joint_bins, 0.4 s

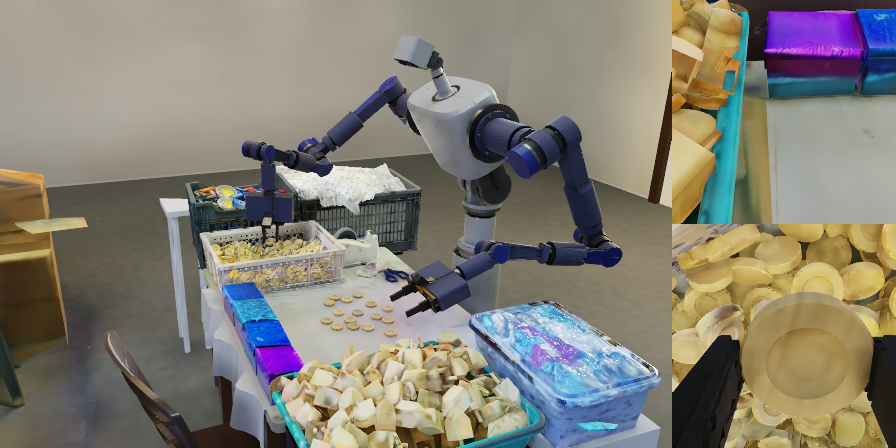R joints -11 84 55 -71 32 110 -30, 561 -179 174, 0 0 -100, 89 -45 0, 34. L joints 90 93 -78 -124 24 27 -16, 378 425 197, 94 -1 -34, -1 -100 -2, 82. Camera 982 1617 891, -32 -88 -34, -94 34 0

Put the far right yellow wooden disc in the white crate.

118 106 136 137 130 109 102 0 128 128 128 128 128 128 128 254
